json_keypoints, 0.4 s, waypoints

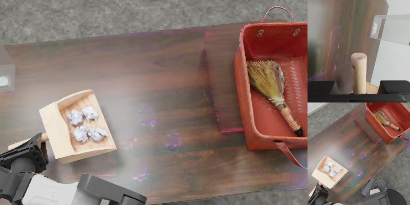R 338 162 104, 81 -11 -57, 58 1 82, 19. Camera -55 8 1050, 36 -16 -92, -41 -91 0
{"arm": {"points": [240.8, 175.0, 173.0, 326.9, 161.8, 88.1, 349.7, 162.3, 120.3]}}

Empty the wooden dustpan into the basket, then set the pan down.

{"arm": {"points": [235.5, 123.0, 197.4, 326.6, 99.4, 122.1, 338.0, 99.7, 138.5]}}
